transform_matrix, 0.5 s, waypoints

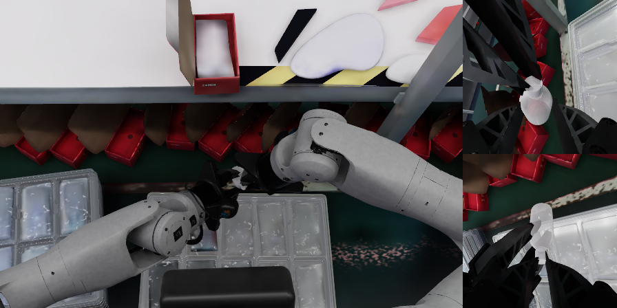R 366 -59 190, 10 40 -91, -29 -86 -41, 13. L 392 -47 152, 58 -61 -54, -71 -6 -70, 33. Camera 1 13 1117, 42 -4 -90, -2 -100 4
right matrix: 0.952 -0.290 0.102 0.366 -0.306 -0.863 0.401 -0.059 -0.028 -0.413 -0.910 0.190; gripper: 0.013
left matrix: -0.397 -0.712 0.580 0.392 -0.789 -0.058 -0.612 -0.047 0.469 -0.700 -0.538 0.152; gripper: 0.033

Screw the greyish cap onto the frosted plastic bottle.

right matrix: 0.820 -0.533 0.209 0.364 -0.542 -0.604 0.584 -0.061 -0.185 -0.592 -0.784 0.189; gripper: 0.000
left matrix: -0.398 -0.711 0.580 0.392 -0.788 -0.059 -0.613 -0.048 0.470 -0.701 -0.537 0.152; gripper: 0.000
